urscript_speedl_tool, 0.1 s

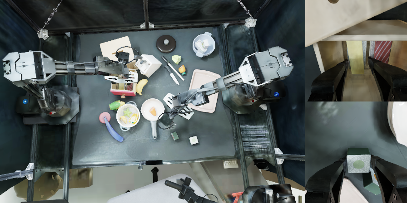R 118 961 184, 0 100 0, -76 0 65, 36. L -163 930 319, -12 98 12, 99 13 -7, 33. Camera 981, -1 97 23, 100 1 0

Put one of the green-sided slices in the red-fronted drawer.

speedl(in_tool([0.000, 0.000, 0.000, 0.00, 0.00, 0.00]), a=5) # right
rq_move(255) # right
speedl(in_tool([0.000, 0.000, 0.000, 0.00, 0.00, 0.00]), a=5) # left
rq_move(86) # left
